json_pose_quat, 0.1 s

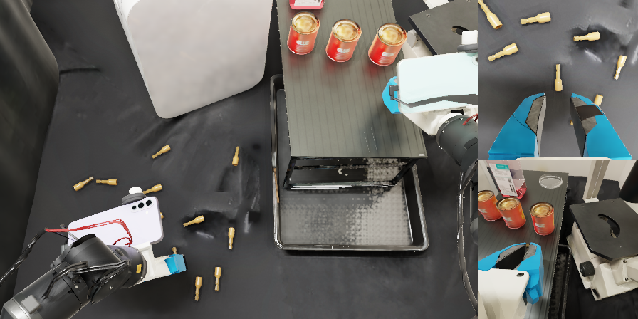R 491 -320 220, 82 6 -56, 7 -100 0, 5. L 181 100 56, 18 -17 -97, 22 -95 20, 32. Camera 47 -20 886, 40 -1 -92, 1 -100 2
{"right": {"position": [0.491, -0.320, 0.220], "rotation": [0.018, -0.884, -0.031, -0.466], "gripper": 0.005}, "left": {"position": [0.181, 0.100, 0.056], "rotation": [0.093, 0.985, 0.119, 0.079], "gripper": 0.032}}

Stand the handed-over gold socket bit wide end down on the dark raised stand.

{"right": {"rotation": [0.017, -0.884, -0.031, -0.467], "gripper": 0.000}, "left": {"position": [0.182, 0.100, 0.056]}}
